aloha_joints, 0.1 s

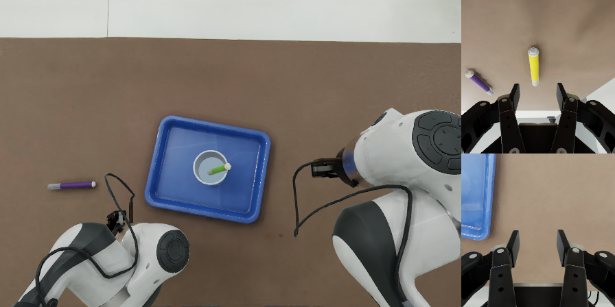R joints 26 -4 -6 -113 -1 108 18, 502 -219 227, 0 0 -100, 6 -100 0, 46. L joints -3 -12 -35 -143 25 108 40, 343 312 76, -4 63 -78, -100 -6 1, 55. Camera 444 12 865, 15 -2 -99, 0 -100 2
[-0.057, -0.206, -0.617, -2.501, 0.435, 1.880, 0.697, 0.62, 0.449, -0.077, -0.098, -1.965, -0.024, 1.893, 0.315, 0.52]

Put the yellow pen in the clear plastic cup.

[-0.036, -0.103, -0.628, -2.510, 0.520, 1.934, 0.596, 0.62, 0.449, -0.077, -0.098, -1.965, -0.024, 1.893, 0.315, 0.52]
